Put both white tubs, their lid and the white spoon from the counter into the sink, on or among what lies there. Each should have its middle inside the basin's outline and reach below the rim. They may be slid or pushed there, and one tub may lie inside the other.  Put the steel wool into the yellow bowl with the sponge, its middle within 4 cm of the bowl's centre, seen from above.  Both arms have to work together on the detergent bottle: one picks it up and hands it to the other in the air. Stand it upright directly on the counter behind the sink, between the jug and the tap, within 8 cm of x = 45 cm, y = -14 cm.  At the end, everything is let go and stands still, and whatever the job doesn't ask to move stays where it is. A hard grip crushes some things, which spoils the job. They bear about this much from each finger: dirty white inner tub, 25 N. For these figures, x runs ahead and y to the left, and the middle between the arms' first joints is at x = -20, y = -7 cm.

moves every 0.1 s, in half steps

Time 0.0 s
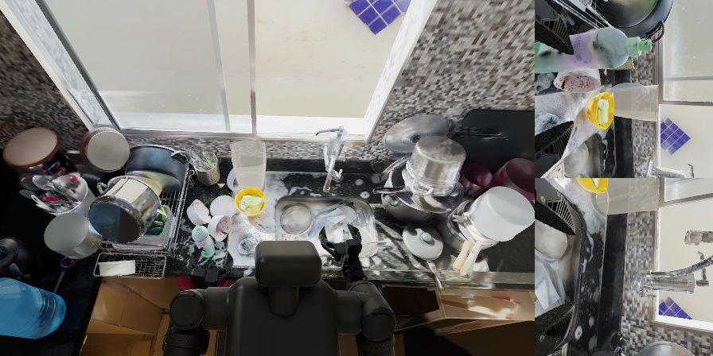C558 R579783374491527596600498510095e586758225 L463784351515526595599500484095e447729211

L478494483496498502500
L459490468493498502500
L456488466493498502500e449432494
L473494479e435452504
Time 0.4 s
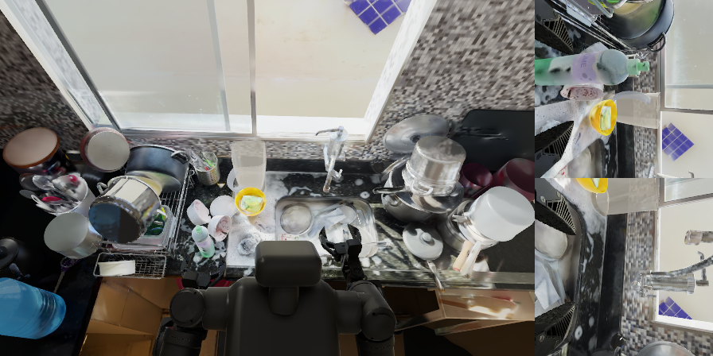C558 R579783374491527596600498510095e586758225 L456782346513530595599500486095e442722209

L482498490496502502500
L476496494496500502500
L474494496e448468513
L479494497496498502500e439466518
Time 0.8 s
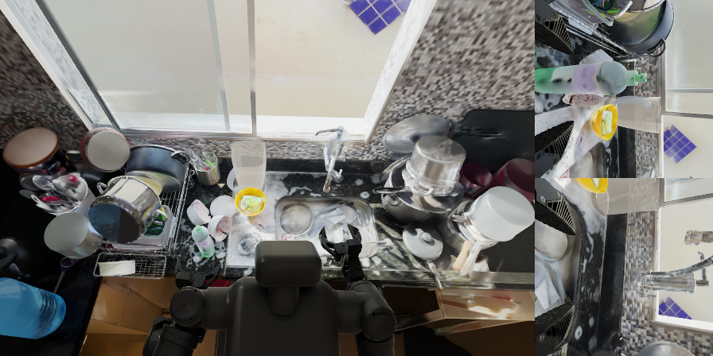C558 R579783374491527596600498510095e586758225 L451781345512532594599500487095e434716211

L487500494
L488498495
L486496498e472480510
L484498497497500500500e468478512
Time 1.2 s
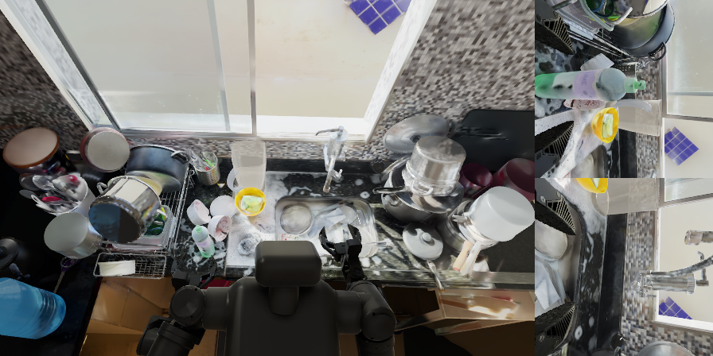C558 R579783374491527596600498510095e586758225 L448780345512533594599500488095e428712213

L488500495
L491500498
hold
hold
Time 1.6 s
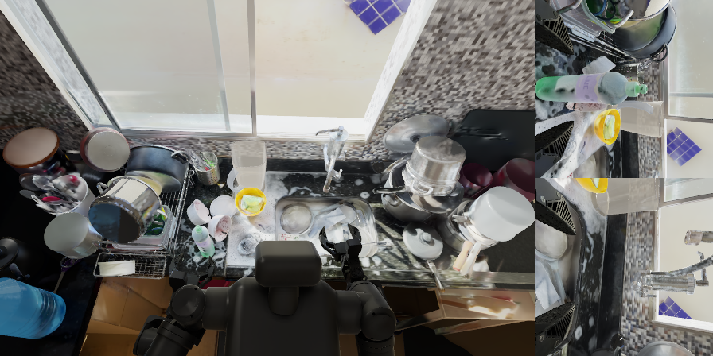C558 R579783374491527596600498510095e586758225 L446781344512534593599500487095e426711214

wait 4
L506502524
L510506546
L513496560
L512494559
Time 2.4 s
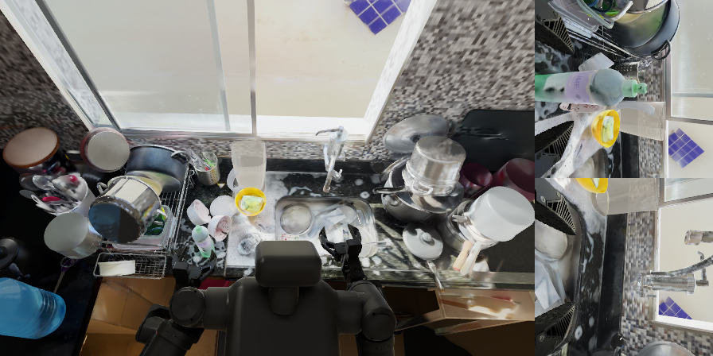C558 R579783374491527596600498510095e586758225 L448782352512535593599500488095e422719217

L510492557
L507492555
L505490534501500501460
L502492515501500501460
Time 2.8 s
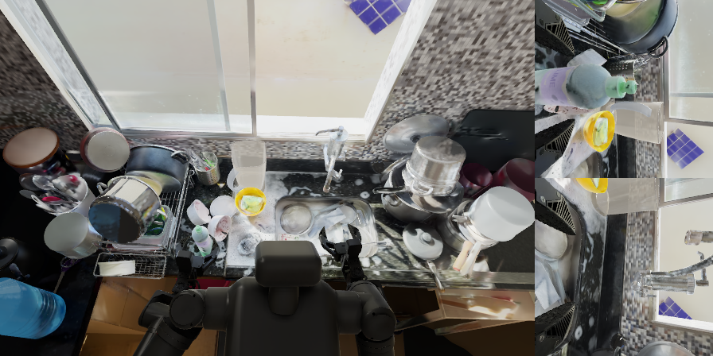C558 R579783374491527596600498510095e586758225 L449782360512535593599500487083e418727222

L502496504501500501460
L499500501500500500460
L500500500500500500460
L500500500500500500460
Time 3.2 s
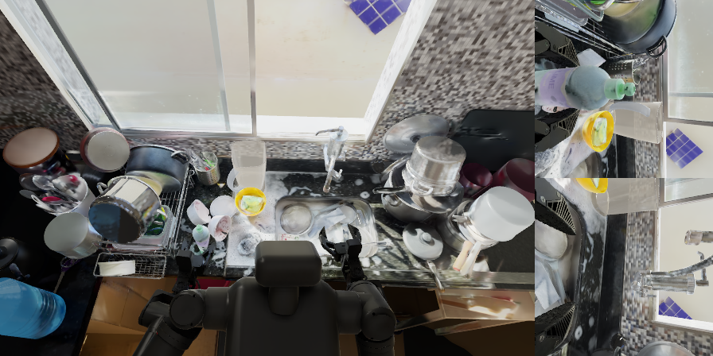C558 R579783374491527596600498510095e586758225 L449781361512534593599501487059e418727222

L500500500500500500460
L500500500500500500460
L500480500
L500458500
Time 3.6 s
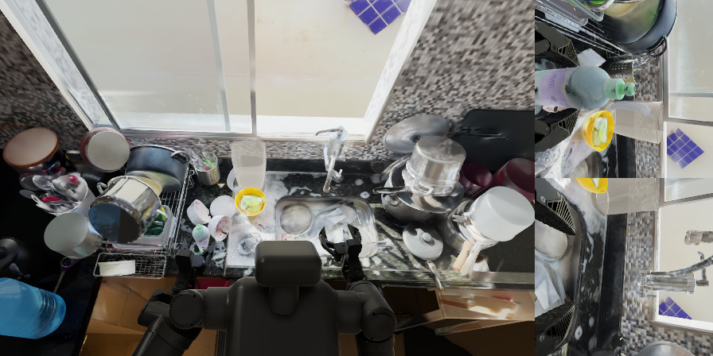C558 R579783374491527596600498510095e586758225 L449779361512535593599500487059e418726222

L500442503
L499442501e486462498
L499464501e486472501
L503486500
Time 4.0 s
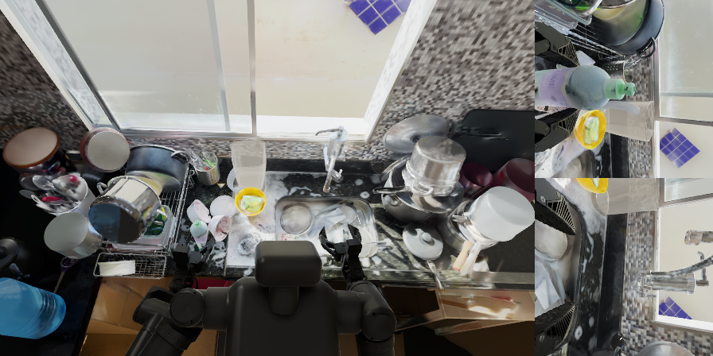C558 R579783374491527596600498510095e586758225 L449771361512535593599501487059e416721222

L500496500
L500494500
L500494500
L501494501
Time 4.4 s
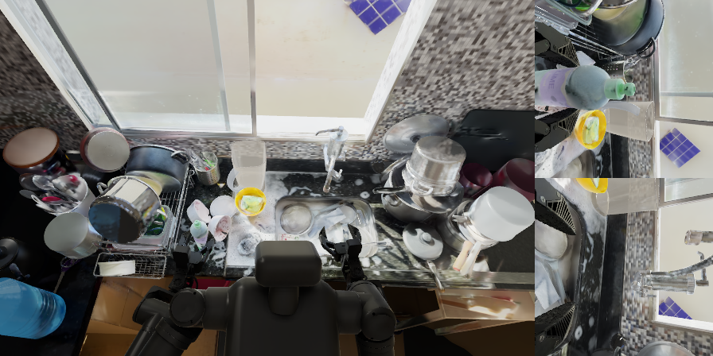C558 R579783374491527596600498510095e586758225 L449771361512535593599501487059e416720221

hold
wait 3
R472502499500490500500 L517496475500506500490
R445504496497480500500 L533492449500512500490
R435508495496476499500e567490515 L539500435499514499490
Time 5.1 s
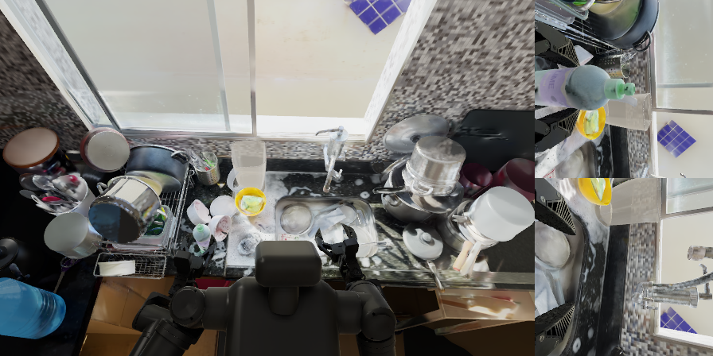C558 R572784373483528594598499518095e590757226 L453768355517533593598502481059e418714219

R430504497499476499500e575492521 L551504452496516499490
R426506496498472496500 L565508469496520499490e474472514
R432506495499474499500 L570500482499520499490e462488525
R436504496499476499500 L568504502499518499490
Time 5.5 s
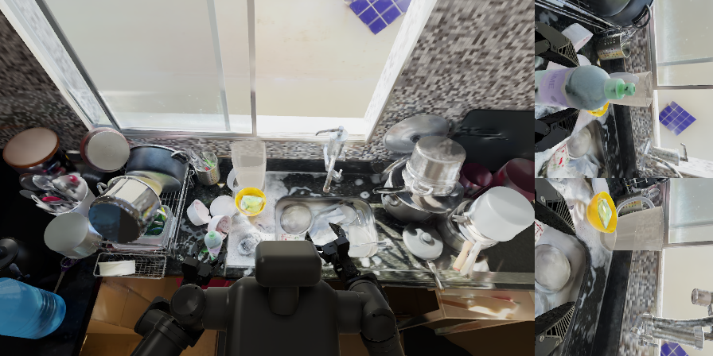C558 R558785372467530589593498536095e600757231 L465769350529534589595501469059e415709220

R435506498499476499500 L569504522499518499490
R433502497499476499500 L571498531501518499490
R433504497499476499500 L570496536501518499490
R433502497499476499500 L569496540501518499490e443576591
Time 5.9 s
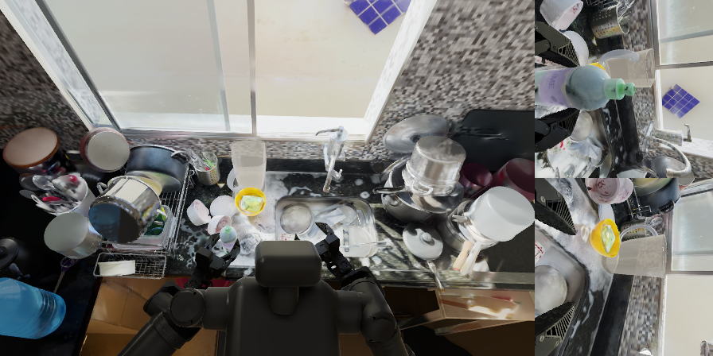C558 R544787371452532582586499551095e605760237 L479770356539535585591500458059e406722232

R435504498499476499500 L567494542503516500490e444572605
R433502499499476499500 L567496542504518501490
R433504499499476499500 L566500540503518500490
R433500499500476500500 L565498542501516501490
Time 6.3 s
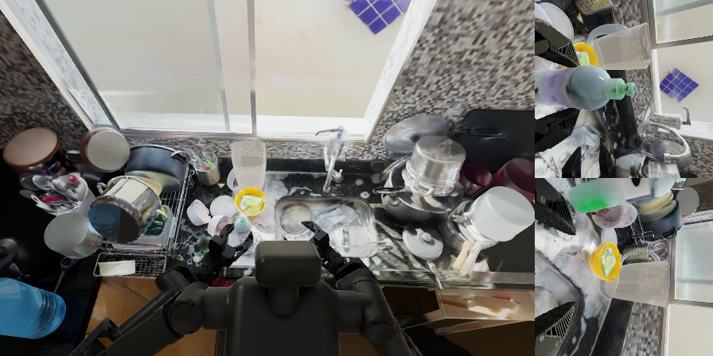C558 R531788370439533572576500565095e607763246 L492771363549535580586499448059e398736253

R462500501500486500500 L565498542503516503490
R489498503 L565494545504516501490e500552605
L563498543503516500490e514554596
L562496545504516501490
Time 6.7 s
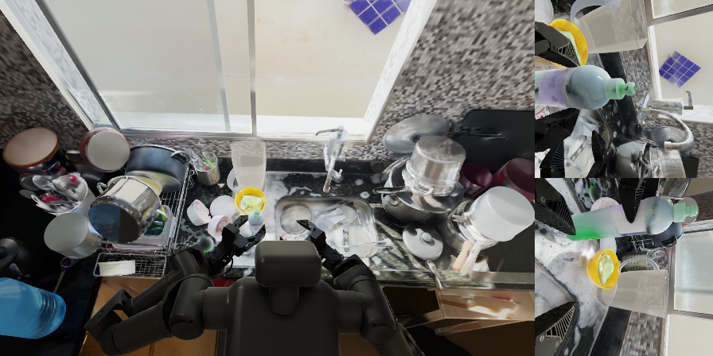C558 R528788370436533569573500568095e608765249 L505771371557535574579500439059e399747272

L565496545503516500490
L560496541501514499490
L537496528503510500490
L531498522501508501490
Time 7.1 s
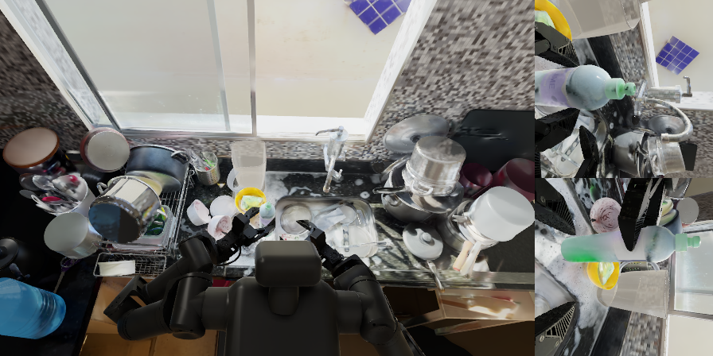C558 R528788370436533569573500568095e608765249 L515771377563534569574501432059e406756283

L531504520500508500490
L531502520500508500490
L524504516
L519502512500504500490
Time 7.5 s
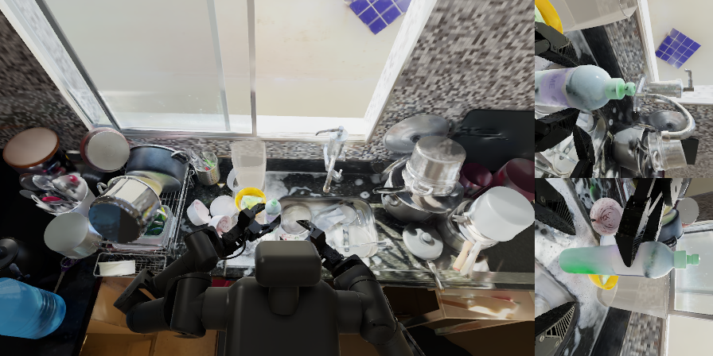C558 R528788370436533569573500568095e608765249 L521771380566534566571501429059e410760289

L516502509
L512504511500504500490
L513504509
L512504508500502500490
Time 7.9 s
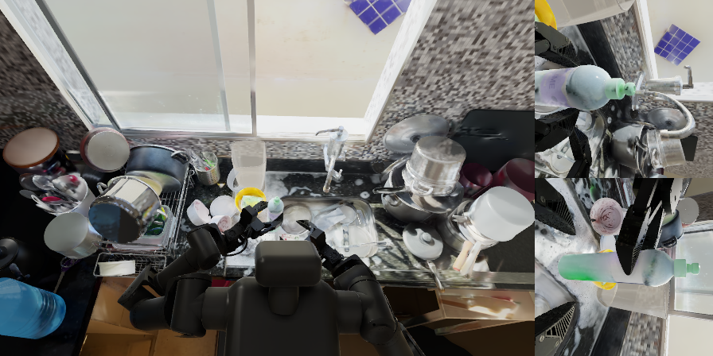C558 R528788370436533569573500568095e608765249 L523771382568534565569500428059e412761292

L513504506499504501490
L507504504
L503502503
hold
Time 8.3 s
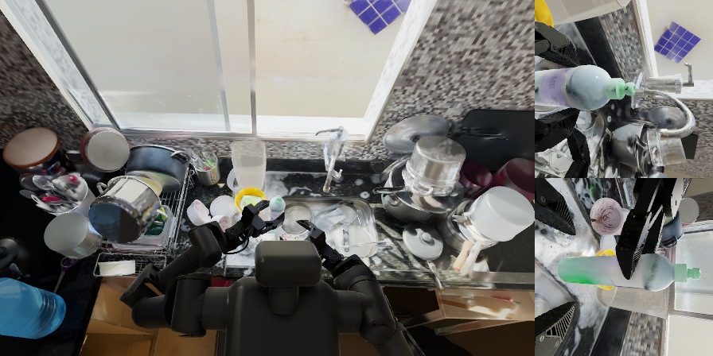C558 R528788370436533569573500568095e608765250 L524771383569534564568500427059e413762294

L500504500
hold
L500504500
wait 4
R486498522
R471498544
R477488538
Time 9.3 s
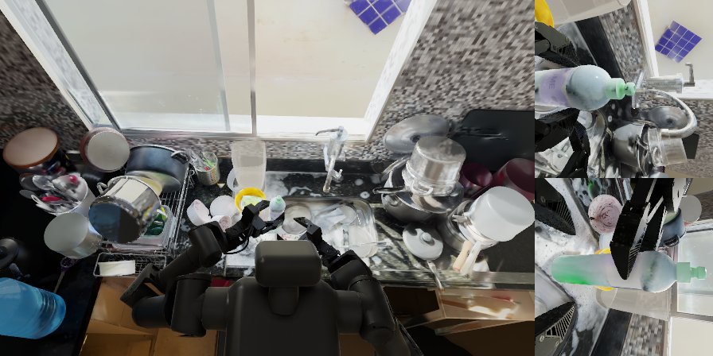C558 R524788374436534569573500568095e606768255 L524771383569535564568500427059e413762294

R478488534
R476496532
R475492534
R486492522
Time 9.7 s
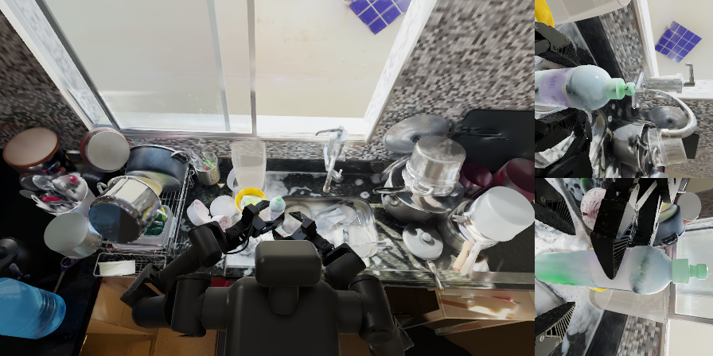C558 R520788380436534569573500568095e602771261 L524771383569535564568500427059e413762294

R487494518
R487498518
R485496516
R489496515
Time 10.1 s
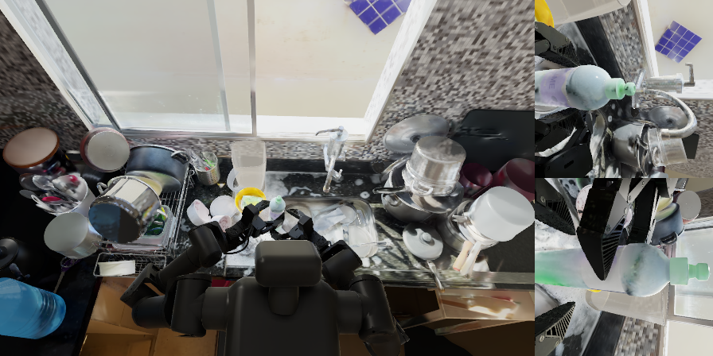C558 R518788382436534569573500568095e600773265 L524771383569535564568500427059e413762294

R491498513
R491498513
R489496512
R493496510
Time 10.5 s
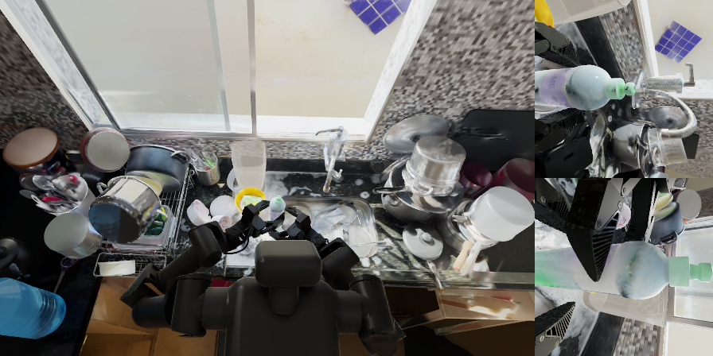C558 R516788384436534569573500568095e599774267 L524771383569535564568500427059e413762294

R496496507500500500460
R499498504500500500460
R499496501501500501460
R500498500500502500460
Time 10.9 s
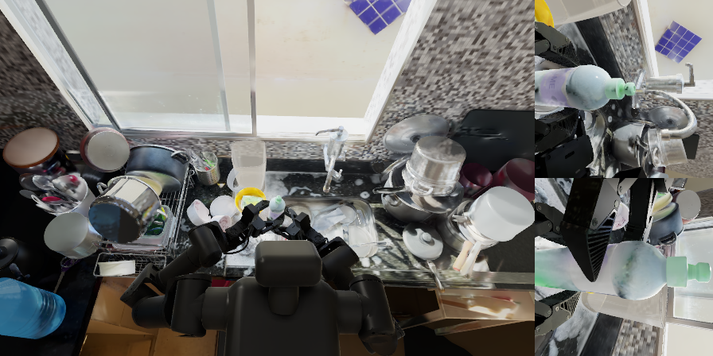C558 R515788385435534568573500569058e599774268 L524771383569535564568501427059e413762294

R501500501500502500460
R500498503500502500460
R501498501500502500460
R501498501501500499460
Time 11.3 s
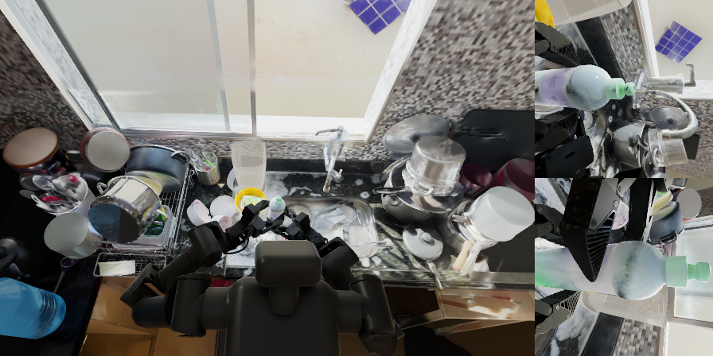C558 R515788385436534569573500568057e598774268 L524771383569535564568501427059e413762294

hold
hold
hold
hold
L501500499500500500536
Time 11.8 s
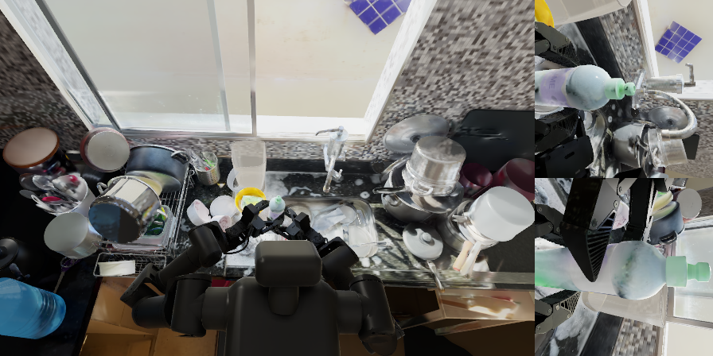C558 R515787385436534569573499568057e598774268 L524771383569535564568501427060e413762294

L501500499500500500536
L501500499500500500532
L499502501500500500517
L499502501500500500506
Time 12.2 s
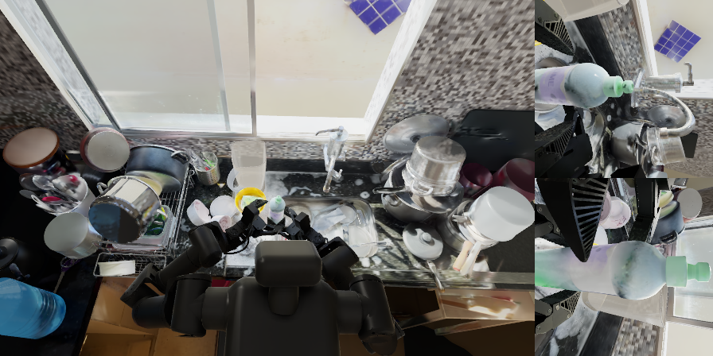C558 R516788385436534569573499568057e598774268 L525771383569534564568500426094e413762294

L497504503
L496504502
hold
hold
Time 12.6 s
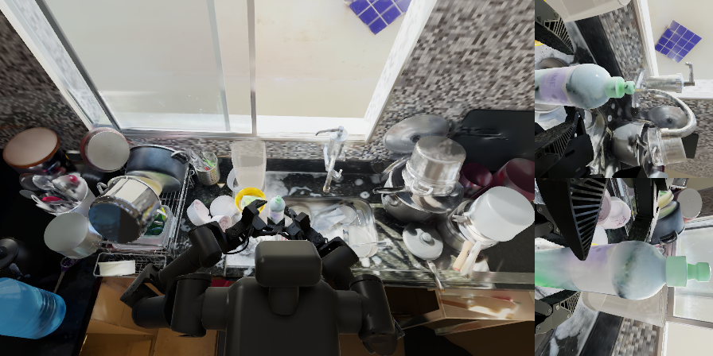C558 R515788385436534569573499568057e598774268 L525771383569534564568500426094e412761293

R517500526499508501490 L479500481500496500500
R535500550499514501490 L458500463500494500500
R545496564501518501490 L449502449499492501500
R528496544501512501490 L464504465499494501500
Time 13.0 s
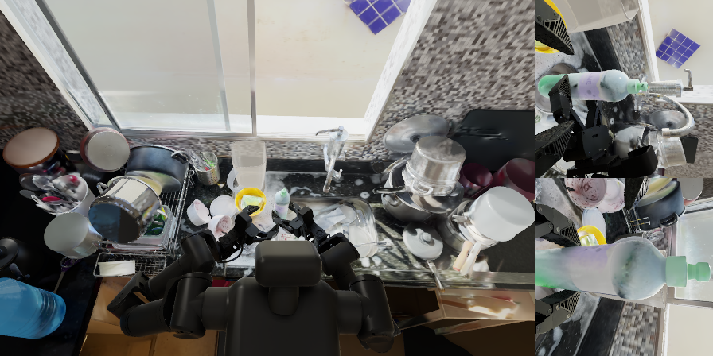C558 R522788393442534574579500562057e596775271 L517771376566534567571501430094e405755285

R526498542501512501490 L465502464499496501500
R536498556500514500490e499502531 L454500459499494501500
R542496564500516500490e502500540 L448504451497494503500
R531494546503512500490 L465506464
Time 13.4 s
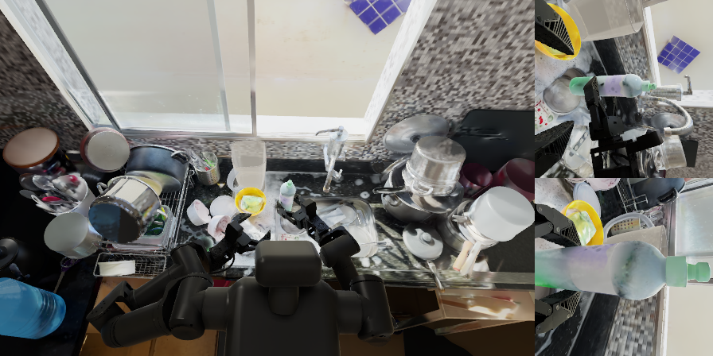C558 R528788404449534579584500554057e595775277 L509771369563535569574501432094e397746276

R525500547501512499490 L476526476491500508500
R527506559500514500490 L475540486488502513500
R532500569501516501490e494498546 L474544490488504516500e481468524
R524498548501510501490e506496535 L481528497491504510500e486474522
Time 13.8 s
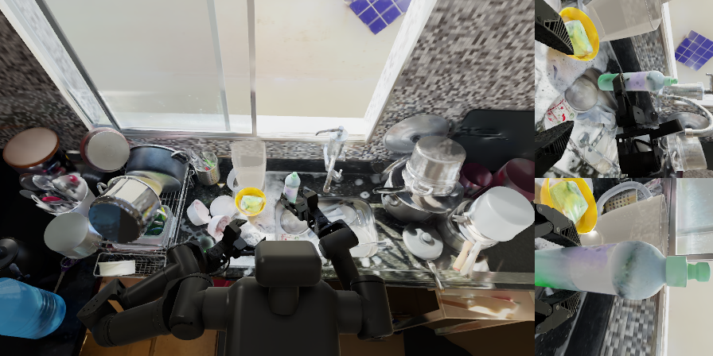C558 R534789414457534584589500546057e593776283 L504778365561546564572500431094e394740277

R517502547501508499490 L480528498492504512500
R520512561500512500490 L476538494489504515500
R520510571501514501490 L473544492487504518500
R511502550501510501490e502492540 L481526497492504512500
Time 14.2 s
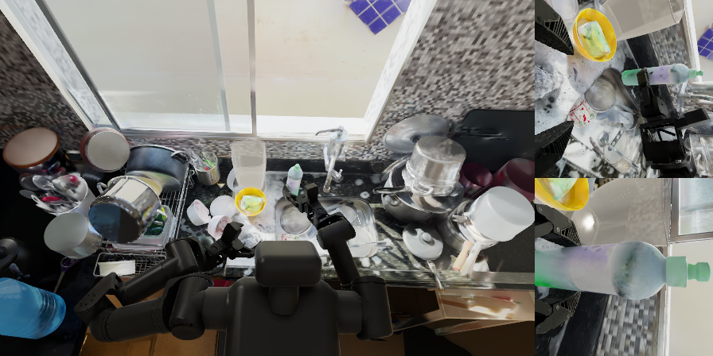C558 R538792426464534587592500539057e591775291 L500786363558557558570502428094e392737281

R510504549500508500490e507488544 L483526498491504510500
R515512561500510497490 L477540493487504515500
R518514573501514499490 L473544494488504516500
R504506547501508501490 L483526498492504509500
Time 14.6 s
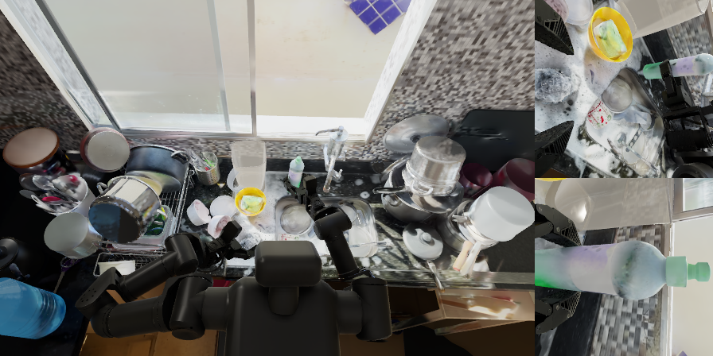C558 R541794437470534589595499532057e589773299 L496793362554567551567502426094e392737285

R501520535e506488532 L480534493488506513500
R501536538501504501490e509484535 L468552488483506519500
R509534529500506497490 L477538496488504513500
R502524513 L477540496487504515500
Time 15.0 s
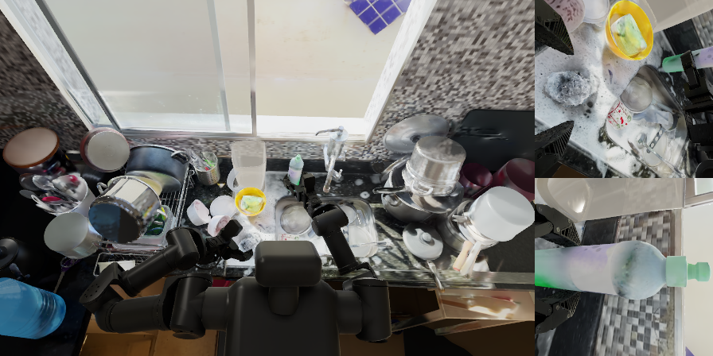C558 R542800443473534590596500529057e590771305 L490803359548578541564501423094e394739289

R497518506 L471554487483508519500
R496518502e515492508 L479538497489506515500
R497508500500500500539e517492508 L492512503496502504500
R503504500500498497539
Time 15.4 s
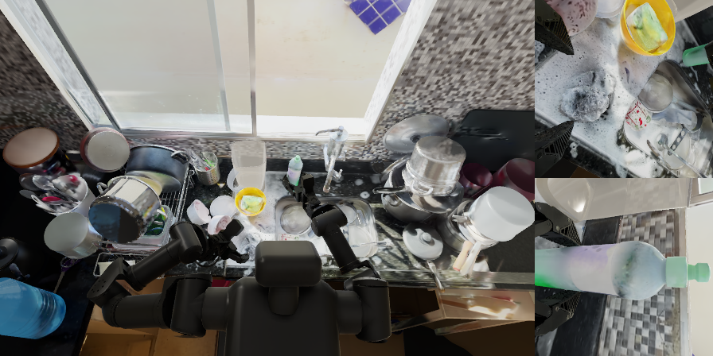C558 R541802444473533590596500529067e591770306 L487809358543584534562500421094e396742293

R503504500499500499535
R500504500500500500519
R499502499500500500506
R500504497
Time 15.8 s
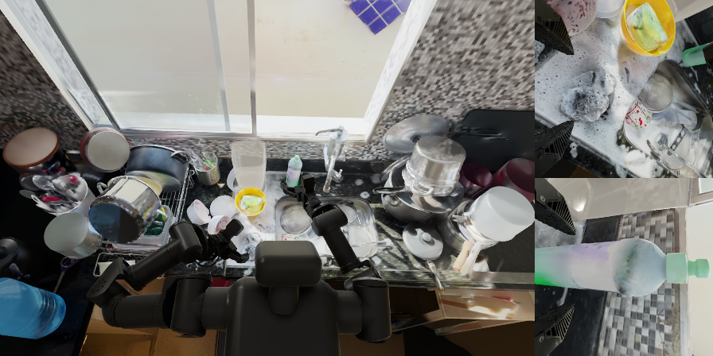C558 R541802444473534590596500529095e591770306 L487809358543584534562500421094e396742293

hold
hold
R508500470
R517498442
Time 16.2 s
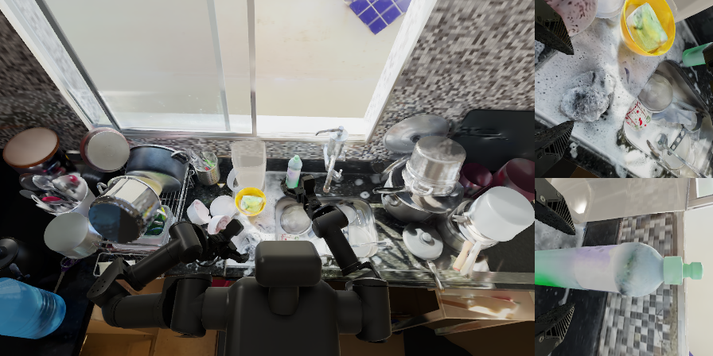C558 R542801440473533590596500529095e593771303 L487809358543584534562500421094e396742293

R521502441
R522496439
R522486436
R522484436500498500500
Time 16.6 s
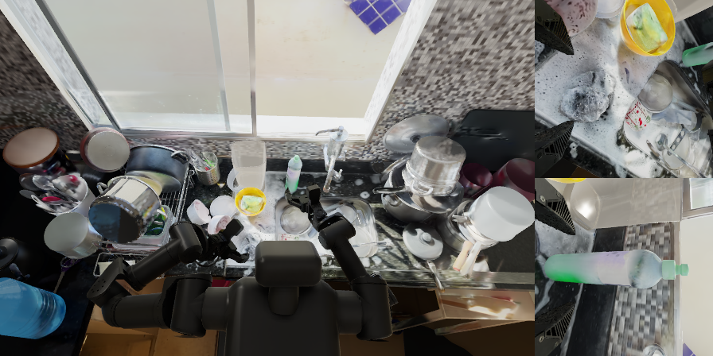C558 R546799428472533590596500530095e599772293 L487809358543584534562500421094e396742293

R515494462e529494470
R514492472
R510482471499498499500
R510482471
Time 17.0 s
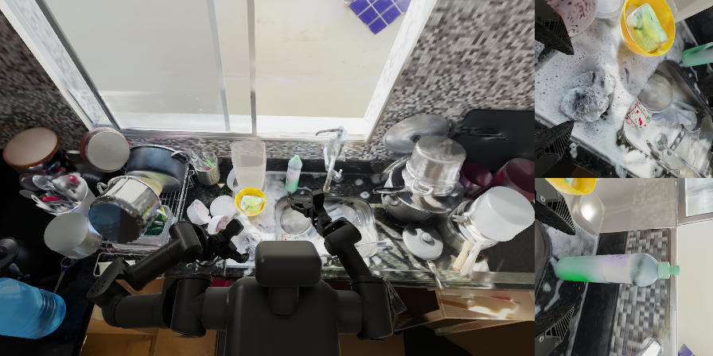C558 R548796421471534590595500531095e604771287 L487809358543584534562500421094e396742293

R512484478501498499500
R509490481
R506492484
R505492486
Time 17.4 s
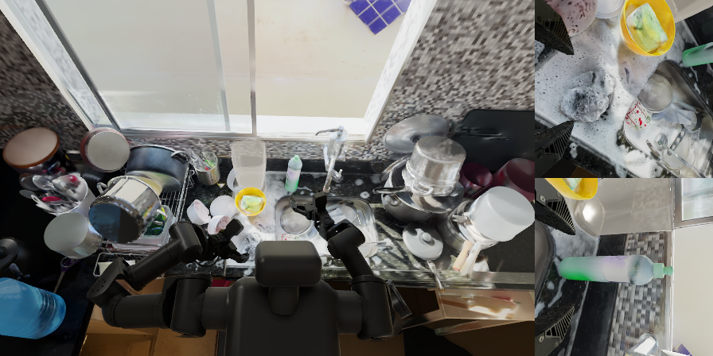C558 R549794418471534589595499532095e607770284 L487809358543584534562500421094e396742293

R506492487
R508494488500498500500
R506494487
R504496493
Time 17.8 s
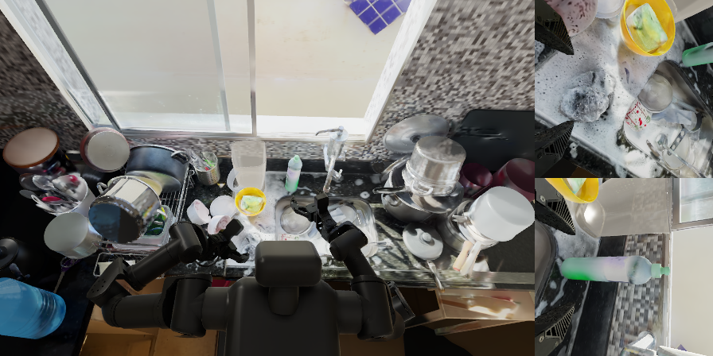C558 R550792415470533589595499532095e609769282 L487809358543584534562500421094e396742293

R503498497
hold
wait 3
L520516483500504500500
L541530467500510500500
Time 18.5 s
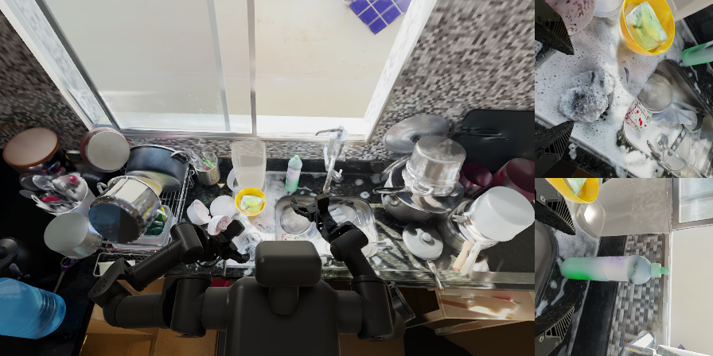C558 R550792415470534589595499532095e609769282 L489811357543584534561501421094e397744293

L550534453497512500500
L537542474499508501500
L527550497
L523554502
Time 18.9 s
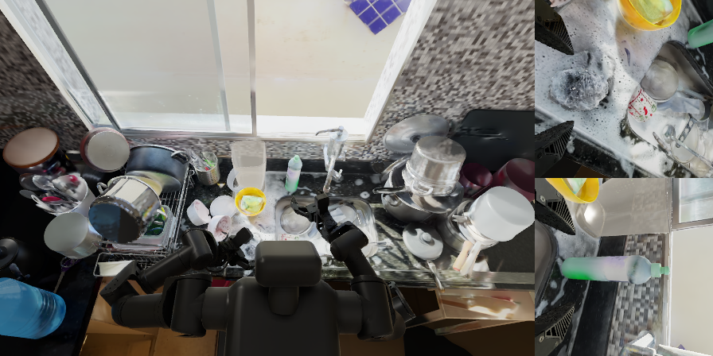C558 R550792415470534589595499532095e609769282 L495820354544584532557502418094e401750293

L521552503
L514532499499500499467
L505512494499500499467
L501502496499500499472
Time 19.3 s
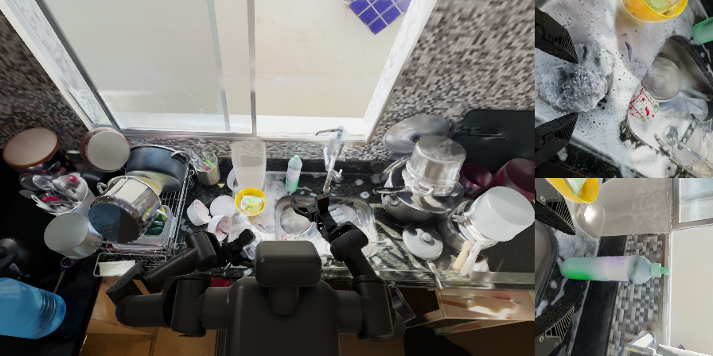C558 R550792415470534589595499532095e609769282 L497825355545584532557501418074e403752293

L500504494499500501485
L500504497499500501491
L500502497500502500491
L500502497500500500491
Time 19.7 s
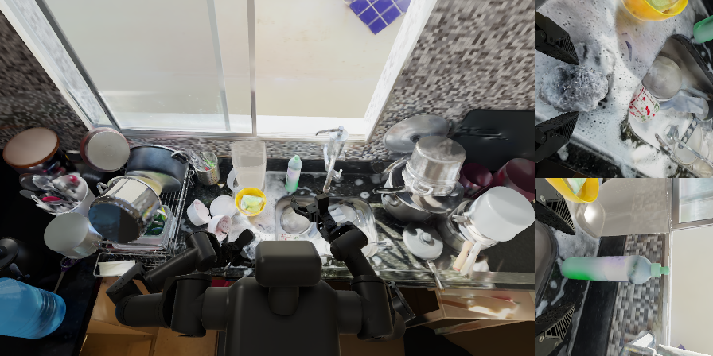C558 R550792415470534589595499532095e609769282 L497825355545584532557501418071e403752294

L500456497
L500410497
L504382514
L502382518507500498490
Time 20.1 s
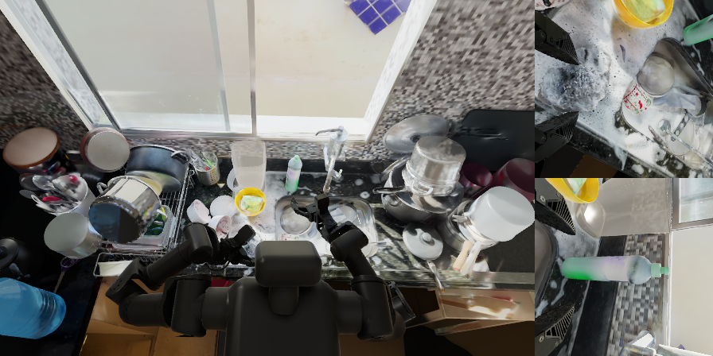C558 R550792415470534589595499532095e609769282 L497809351544585529557499418071e404753296

L503426521507500498490
L503470521e495490517
L500494506e492486509
hold
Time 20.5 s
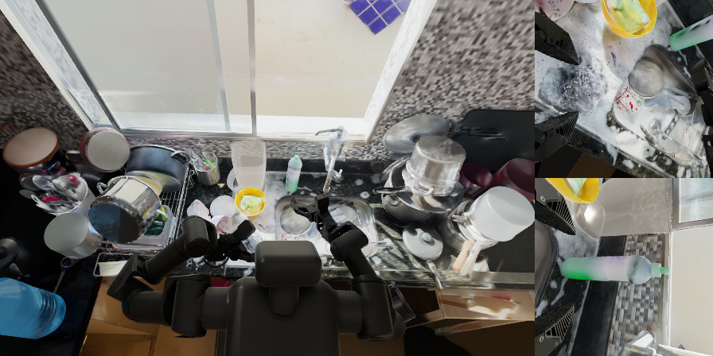C558 R550792415470534589595499532095e609769282 L497803354544584532557501418071e405753299

hold
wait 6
L499500531501496499490
L496500561503494497490
L498498571504492496490e493478529
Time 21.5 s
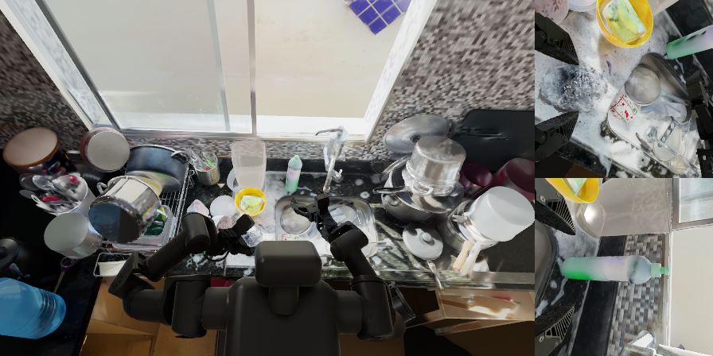C558 R550792415470534589595499532095e609769282 L497802362545583534560501420070e406752302

L500496569503492494490e492474530
L493500571503492497490
L493498571505490497490
L498496568504492496490
